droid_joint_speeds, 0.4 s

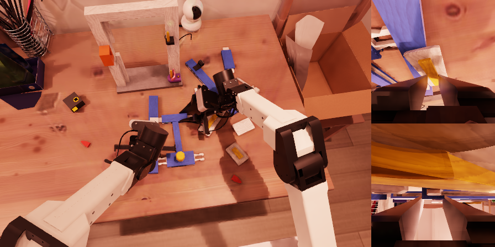R joints 12 145 109 -31 -54 -63, 498 -56 21, 5 85 -53, -100 6 0, 28. L joints -36 115 73 -15 -23 -19, 425 76 38, 61 3 -79, 14 98 15, 18. Camera 152 -4 752, 40 -7 -91, -16 -99 0

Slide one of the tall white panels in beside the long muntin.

[0.00, 0.00, 0.01, -0.01, 0.01, 0.01, 1.00, 0.04, 0.00, 0.00, -0.16, -0.25, -0.03, 0.97]
